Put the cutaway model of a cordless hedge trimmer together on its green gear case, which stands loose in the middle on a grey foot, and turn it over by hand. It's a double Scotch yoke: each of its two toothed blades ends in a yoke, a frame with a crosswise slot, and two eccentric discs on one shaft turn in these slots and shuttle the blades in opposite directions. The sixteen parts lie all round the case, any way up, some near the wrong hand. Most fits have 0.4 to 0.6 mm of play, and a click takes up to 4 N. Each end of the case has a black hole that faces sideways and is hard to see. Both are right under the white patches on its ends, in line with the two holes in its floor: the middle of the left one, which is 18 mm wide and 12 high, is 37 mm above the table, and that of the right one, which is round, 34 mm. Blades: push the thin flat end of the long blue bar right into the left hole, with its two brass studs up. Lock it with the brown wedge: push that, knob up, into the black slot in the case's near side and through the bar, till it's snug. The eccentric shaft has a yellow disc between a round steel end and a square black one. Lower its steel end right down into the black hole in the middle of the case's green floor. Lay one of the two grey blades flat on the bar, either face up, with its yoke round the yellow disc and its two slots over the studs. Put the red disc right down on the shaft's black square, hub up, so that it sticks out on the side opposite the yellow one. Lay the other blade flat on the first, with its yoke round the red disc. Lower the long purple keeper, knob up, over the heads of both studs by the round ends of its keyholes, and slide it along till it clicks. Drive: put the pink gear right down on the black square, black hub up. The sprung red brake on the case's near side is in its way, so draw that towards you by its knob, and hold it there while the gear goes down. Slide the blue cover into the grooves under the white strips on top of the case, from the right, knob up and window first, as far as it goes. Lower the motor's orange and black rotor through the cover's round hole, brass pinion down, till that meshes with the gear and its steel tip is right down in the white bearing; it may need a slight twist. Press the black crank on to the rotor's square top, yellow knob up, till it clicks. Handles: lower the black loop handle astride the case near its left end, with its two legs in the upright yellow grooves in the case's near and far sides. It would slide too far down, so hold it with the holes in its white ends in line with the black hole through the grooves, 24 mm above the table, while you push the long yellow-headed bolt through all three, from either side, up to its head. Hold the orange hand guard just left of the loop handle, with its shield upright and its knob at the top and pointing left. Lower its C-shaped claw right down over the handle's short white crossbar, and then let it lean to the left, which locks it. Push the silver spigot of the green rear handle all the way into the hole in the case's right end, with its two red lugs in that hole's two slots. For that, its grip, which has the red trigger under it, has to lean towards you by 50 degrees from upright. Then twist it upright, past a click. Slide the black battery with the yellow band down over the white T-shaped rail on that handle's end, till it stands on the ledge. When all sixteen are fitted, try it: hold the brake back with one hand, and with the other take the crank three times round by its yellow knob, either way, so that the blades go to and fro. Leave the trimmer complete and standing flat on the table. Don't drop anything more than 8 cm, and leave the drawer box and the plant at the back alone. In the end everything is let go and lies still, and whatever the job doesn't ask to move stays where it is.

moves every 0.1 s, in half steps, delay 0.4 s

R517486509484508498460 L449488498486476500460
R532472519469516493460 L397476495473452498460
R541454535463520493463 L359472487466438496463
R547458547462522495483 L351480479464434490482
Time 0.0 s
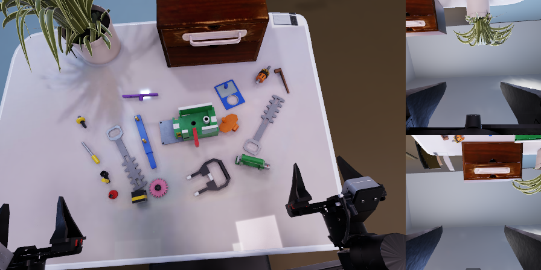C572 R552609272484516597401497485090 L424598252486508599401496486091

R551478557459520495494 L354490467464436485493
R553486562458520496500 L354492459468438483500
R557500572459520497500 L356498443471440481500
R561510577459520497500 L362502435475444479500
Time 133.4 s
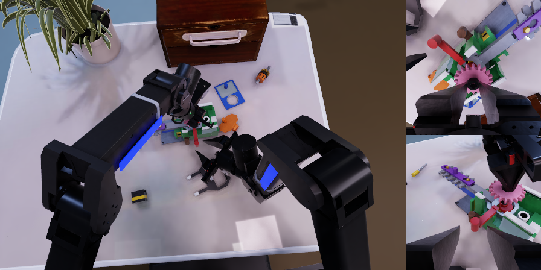C572 R495667297428551548556501583038 L488661318514597522416500554020

R496504507
R500502506
R501502504
R501502504
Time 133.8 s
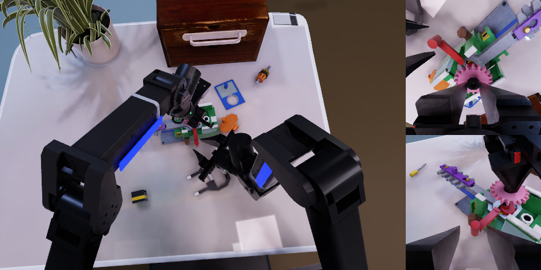C572 R493668298428551548556501583038 L488661318514597522416500554020

R501502504
R501500504
hold
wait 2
R500500500501500501468
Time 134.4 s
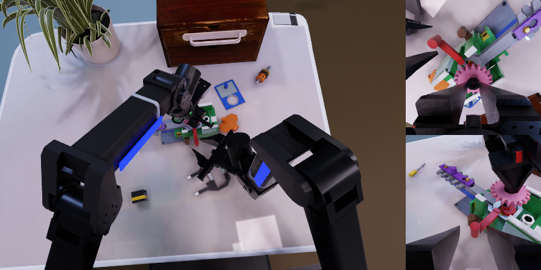C572 R493669299429551548557501582038 L488661318514597522416500554020

R500500500501500501468
R500502494500498500481
R500504486499498501493
R499504482497496500493
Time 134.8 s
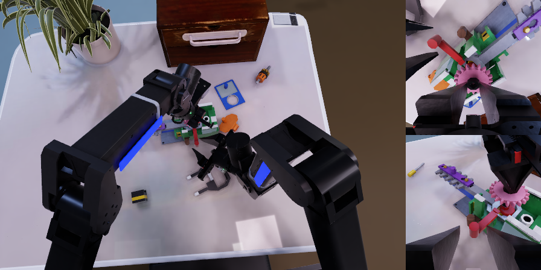C572 R493669299429551549557500582026 L488661318514597522416500554020

R499506479496496501493
R499508476494494500490
R499510473494494500490
R499510476494494500490
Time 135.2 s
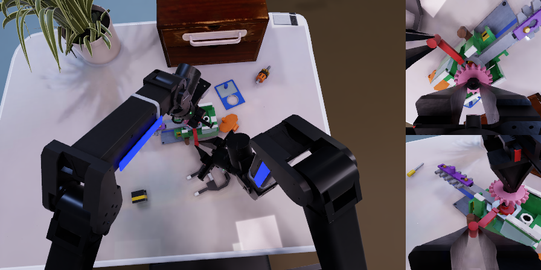C572 R493669298429551549557500582014 L488661318514597522416500554020

R499510479494494500490
R498510480494494500490
R498510480494494500490
R496510481494494500490
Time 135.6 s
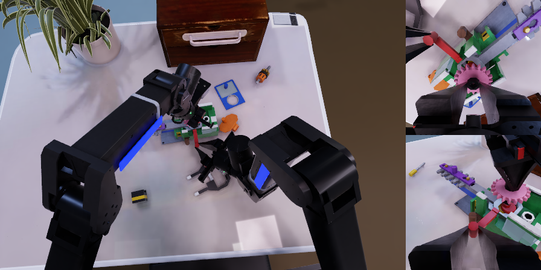C572 R494669297429551549557500582014 L488661318514597522416500554020

R498510480494494500490
R498510483494494500490
R498508483494494500490
R496510481494494500490
R498510483494494500490 L501504501
R498508483494494500490 L501510501
R498508483494494500490 L501516501
R498508483494494500490 L500518500
R498508483494494500490 L500512500
R498508483494494500490 L500508500
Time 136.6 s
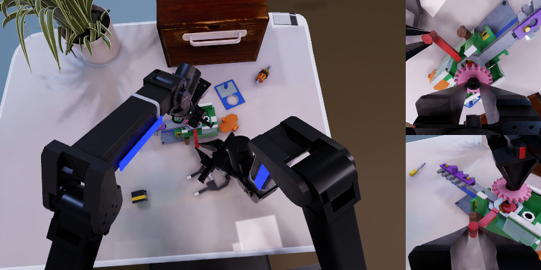C572 R494669297429550549557500582014 L488661318514597522416500554020

R498508483494494500490 L499510499
R498508483494494500490 L500514497
R498508483494494500490 L499514496
R498508483494494500490 L499512496
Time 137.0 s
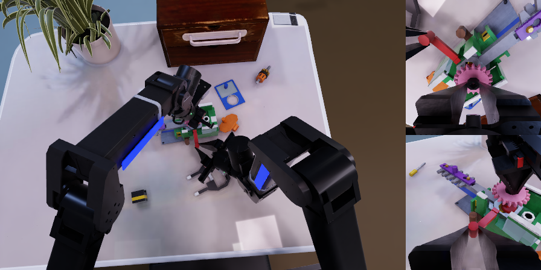C572 R494669297429550549557500582014 L489663319514596522416500554020

R498508483494494500490 L500512497
R498508483494494500490 L499512499
R498508483494494500490 L500514497
R498508483494494500490 L499512499
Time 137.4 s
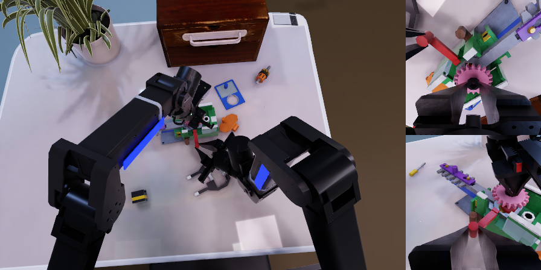C572 R494669297429550549557500582014 L489665319514596522416500554020

R498508483494494500490 L500510500
R498508483494494500490 L499512499
R498508483494494500490 L499516499
R498508483494494500490 L497518494499500501490
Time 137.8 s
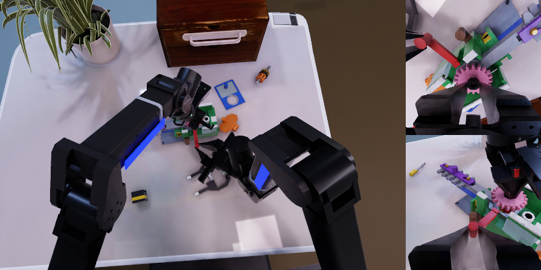C572 R494669297429550549557500582014 L489666318514597522416500554020

R498508483494494500490 L496520490494500503490
R498508483494494500490 L496516490
R498508483494494500490 L497508491
R498508483494494500490 L496508490
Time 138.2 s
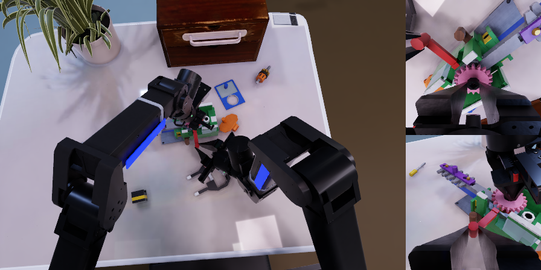C572 R494669297429550549557500582014 L489668319514596522416500554020

R498508483494494500490 L496508490
R498508483494494500490 L496508490
R498508483494494500490 L496508490
R498508483494494500490 L496508493
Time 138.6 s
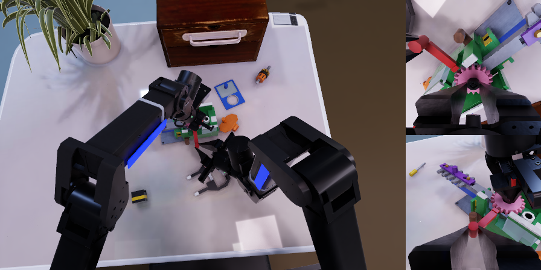C572 R494669297429550549557500582014 L489669318514597522416500554020

R498508483494494500490 L497506494
R498508483494494500490 L497506494
R498508483494494500490 L497506494
R498508483494494500490 L497506494
R498508483494494500490 L500500500500500500490
R498508483494494500490
R498508483494494500490
R498508483494494500490
R499504490497498500521 L500500500500500500518
R500502497500500500521 L500502500500500500518
R515490486500500500516 L497478497500500500513
R530476483 L495458494
R536430494 L462428495499496501500
R531394504507502502500 L435402507500492500500
R518376527520494486500 L396396510496486501500
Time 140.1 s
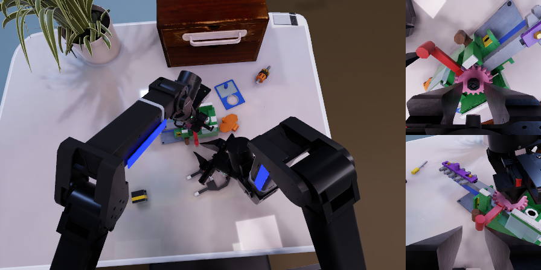C572 R494670293429553546556502583033 L488669317513597521416500554036

R510384543528488471500 L374404506493482501500
R508440572544476450500 L367410490489480502500
R510494592554468435500 L370408482487482501500
R515532601559462425500 L378404469487482498500
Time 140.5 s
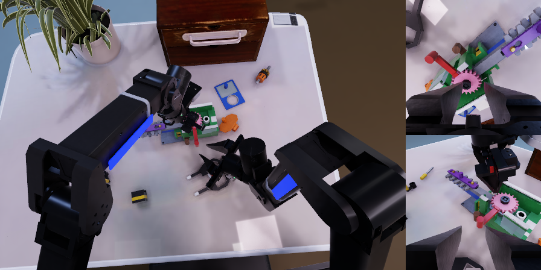C572 R499653292428551547554499584033 L476657315509598515413501549036

R517534602560456424500 L381400464489480497500
R521532604559452425500 L379402462493472496500
R524530601557450424500 L378408464494464497500
R530530599555446424500 L367426485503442494500
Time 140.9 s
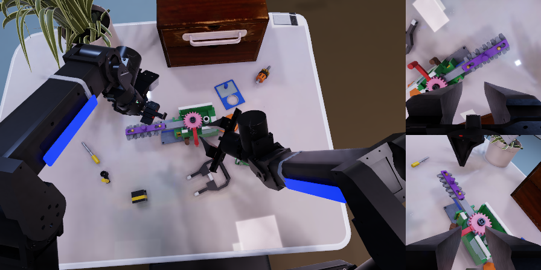C572 R498647307436560548530461587033 L449643310505600504407503536036

R532530596552444424500 L358440504510424496500
R540530592546442424500 L351448514517410498500
R543530589545440422500 L351452517520406498500
R548530584542436425500 L351458508521408496500
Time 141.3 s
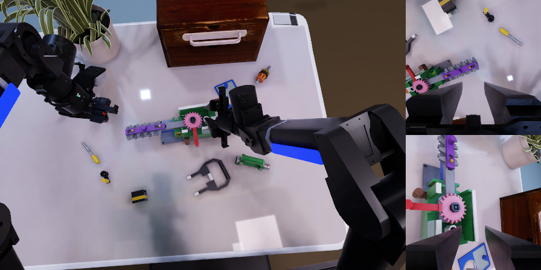C572 R499652322446568550486434574033 L428630303506600498402506517036

R551530581539434425500 L349458503521408496500
R556528574535432426500 L349476488517428503500
R557524570532430426500 L352494477511448509500
R560528564528426427500 L378542478498506524500
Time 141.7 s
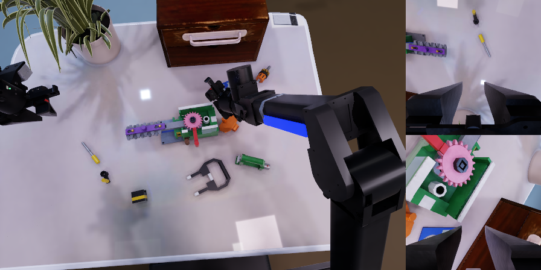C572 R503659338458576549429439535033 L395622301505600508410508456036

R563530561525424427500 L396576486485552536500
R549562555519440444500 L402572545504564548500
R531590550514458459500 L397548600531556553500
R516566532508478476500 L392498643558540555500
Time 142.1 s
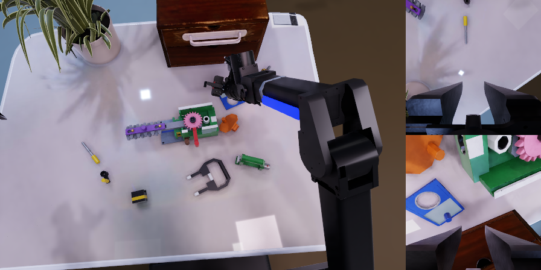C572 R510666348469583547405471489033 L368624295498599511430506429036

R512522519506492486500 L396470650568528554500
R508482526510500496500 L432462603548516537500
R505478526511502498500 L466466554526506519500
R506482521509502497500 L488472522513502507500
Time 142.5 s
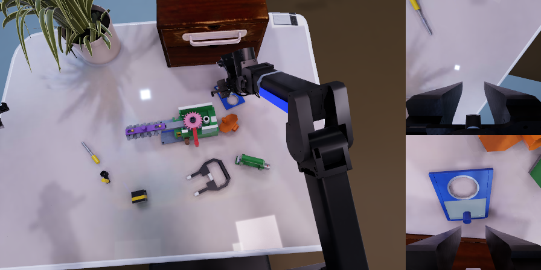C572 R515683352477588542409496459033 L352638305477595522411488456036

R506482521509502497500 L492476518510502505500
R505484517507500499500 L492476518508502506500
R504490513 L492474518508502506500
R504494507 L494478514507502504500
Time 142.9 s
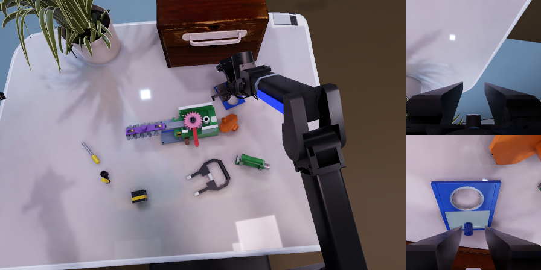C572 R515682353478587543409498458033 L345637315466586539410484459036

R500498503 L497486508506502503500
L500490506
L500492503
hold
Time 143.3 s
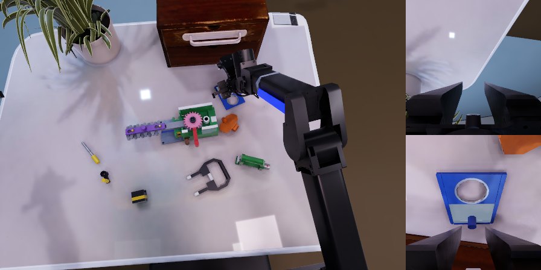C572 R516680355478586546409499458033 L344635317465584541410483459036

hold
hold
R497510506
R495518510
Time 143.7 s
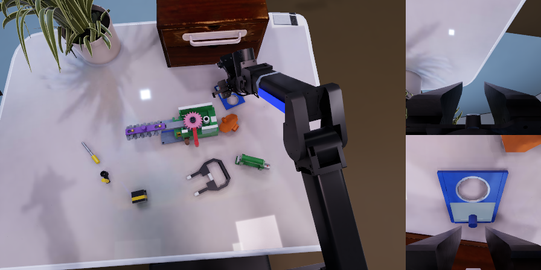C572 R516680355478586546409500458033 L344634317465583543410483459036

R496524507
R497524497
R497520497
R496518501
R496522501
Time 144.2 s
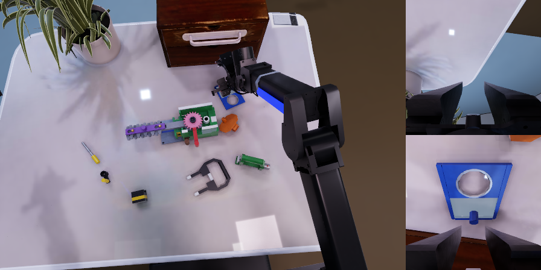C572 R515680358478585548409500458033 L344634317465583543410483459036

R496524501
R496522498
R496514496
R497510494
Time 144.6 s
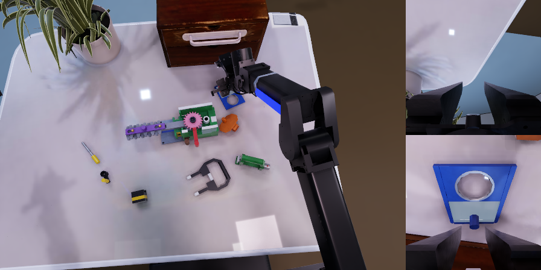C572 R515683359478585547409500458033 L344634317465583543410483459036

R499508496
R500508494
R499510493
R500508494
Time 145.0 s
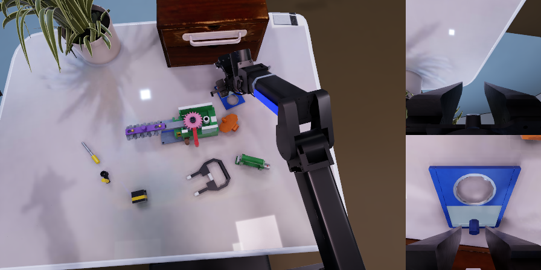C572 R514685359478585547409500458033 L344634317465583543410483459036

R499506496
R500504497
hold
hold
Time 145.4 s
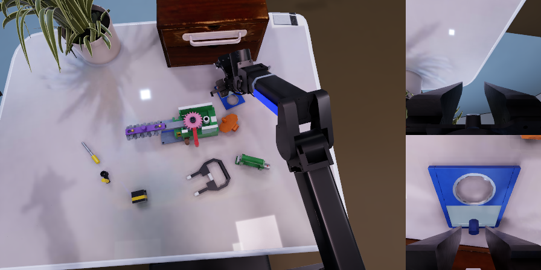C572 R514685359478586547409500458033 L344634317465583543410483459036

hold
R500500500501502499473
R499500501501502499473
R499478501500500500484
R501458501500500500494
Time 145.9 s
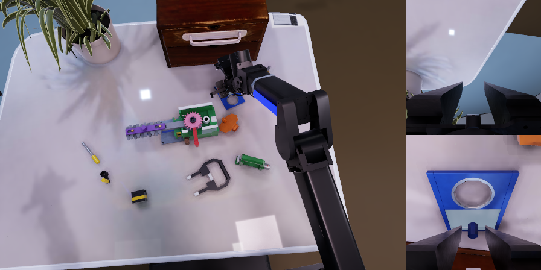C572 R514686359478586546409500458033 L344634317465583543410483459036

R501440483496480496493
R498430472496458490493
R496436446492432488490
R499444429490416487490
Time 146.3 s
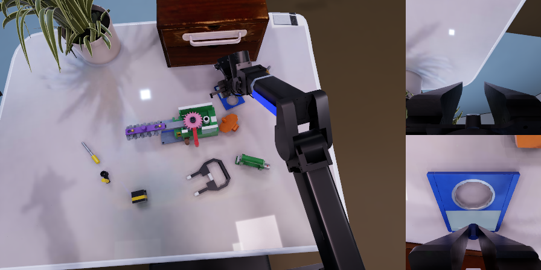C572 R515685358480587545409500458014 L344634317465583543410483459036

R498452414492408491490
R497452409493404496490
R493458408497404506490
R493464405498404510490
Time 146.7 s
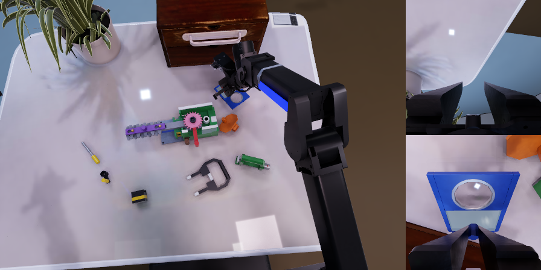C572 R514675351473590535424503435014 L344634317465583543410483459036

R494470412501414516490
R493470419502424520490
R482484443502448517490
R471496461501466513490
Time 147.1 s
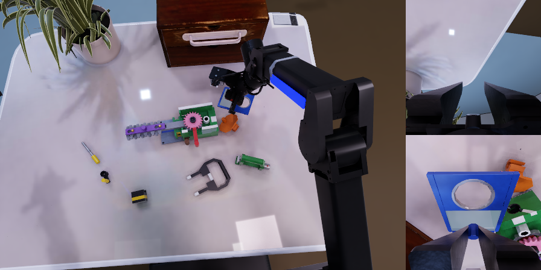C572 R515667333460591512471500404014 L344634317465583543410483459036

R474500478500484508490
R482498487498492507490
R495498491497498506490
R499496493
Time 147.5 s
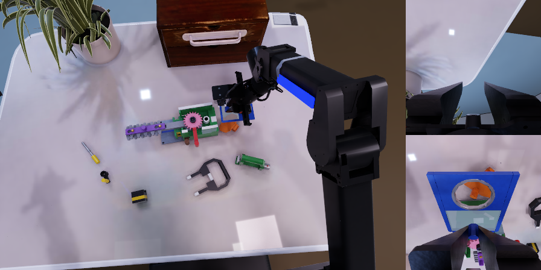C572 R514664321452587495513501401014 L344634317465583543410483459036

R497496494
R497496494
R497496494
R500498494
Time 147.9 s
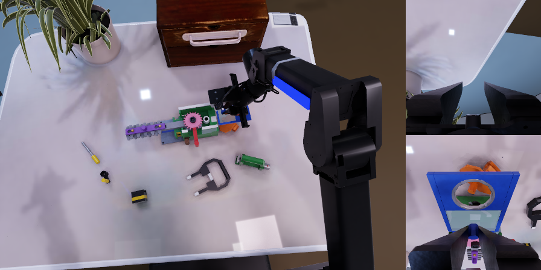C572 R512665319451587494516502401014 L344634317465583543410483459036

hold
hold
hold
hold
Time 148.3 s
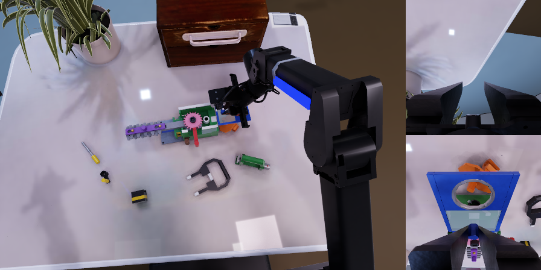C572 R512664319449586493516501401014 L344634317465583543410483459036

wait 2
R499496501
R496496501
R494498500
R492498500
R489498500
R489500500
R490500501
R489500502
R487500501
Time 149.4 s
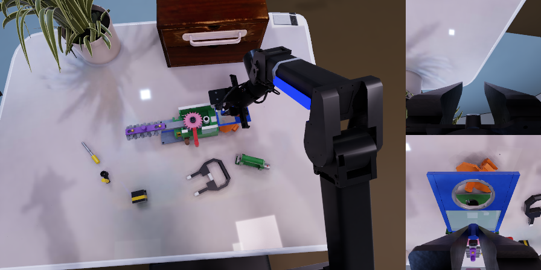C572 R512664318449586492517501401014 L344634317465583543410483459036

R487500501
R484500501
R480500499
R477500499
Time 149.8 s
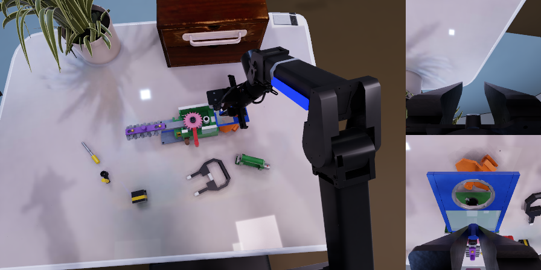C572 R510664318449586492517501401014 L344634317465583543410483459036

R473498498
R468498498
R463498496
R461496496500498506490
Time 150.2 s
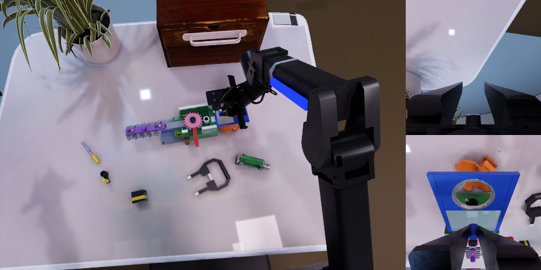C572 R510665318450586492516500401014 L344634317465583543410483459036

R468498495
R500500500500500500490
R500500500
hold
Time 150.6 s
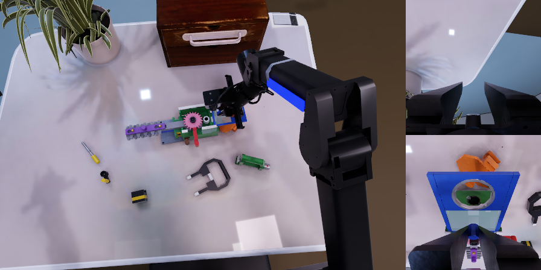C572 R507665318451587493516501401014 L344634317465583543410483459036

hold
hold
R493500498499500501506
R487500498
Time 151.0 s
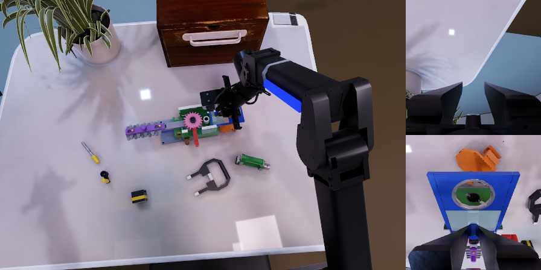C572 R507665318451587493516501401014 L344634317465583543410483459036

R483500497
R477500496
R477500496498498504500
R477500496
R477500496
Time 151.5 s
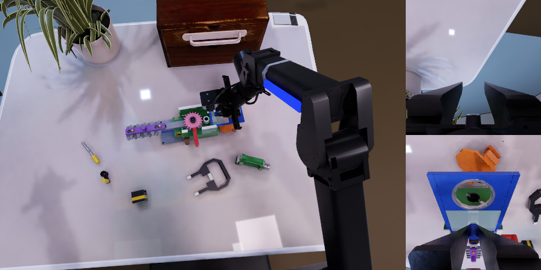C572 R506665318451587493516501401014 L344634317465583543410483459036

R477500496
R476500495
R475500496
R477500496
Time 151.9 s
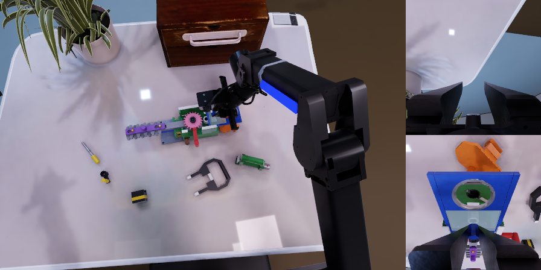C572 R504665317451587493517501401014 L344634317465583543410483459036

R476498495
R477500496
R475500496
R475500496
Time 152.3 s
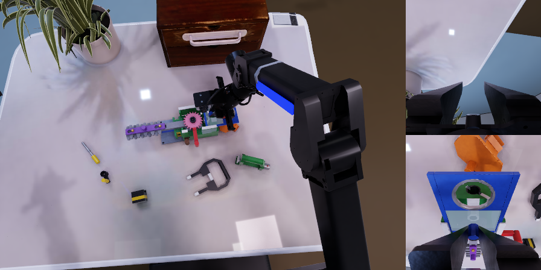C572 R502665317451587492517501401014 L344634317465583543410483459036

R475498496
R477498496
R477498496
R475500496
